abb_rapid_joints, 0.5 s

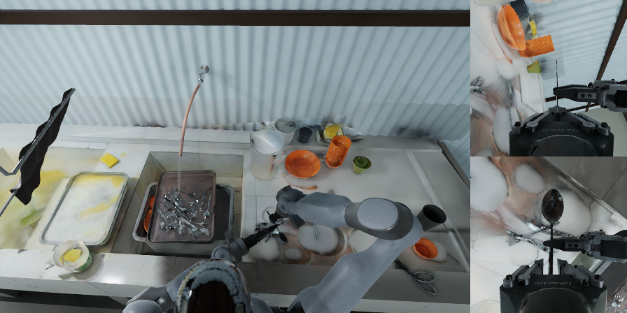R joints -108 -56 52 113 -46 33 -10, 455 -209 208, 22 13 -97, -50 87 1, 23. L joints 53 -69 25 -98 -100 4 1, 434 -224 196, 50 -87 -1, -20 -13 97, 1. Camera -76 -44 1296, 65 1 -76, -1 -100 -2
T_ROB_R: MoveAbsJ [-108.2,-55.9,52.3,113.1,-46.4,32.6,-9.8], vmax, fine, tool0;
T_ROB_R: g_MoveTo 22.7;
T_ROB_L: MoveAbsJ [53.2,-69.1,24.9,-97.7,-100.2,4.2,0.7], vmax, fine, tool0;
T_ROB_L: g_MoveTo 1.4;

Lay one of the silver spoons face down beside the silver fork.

T_ROB_R: MoveAbsJ [-100.5,-55.8,47.5,117.1,-46.3,33.1,-7.0], vmax, fine, tool0;
T_ROB_R: g_MoveTo 28.3;
T_ROB_L: MoveAbsJ [48.1,-66.1,31.6,-98.1,-75.5,-1.9,0.3], vmax, fine, tool0;
T_ROB_L: g_MoveTo 0.0;
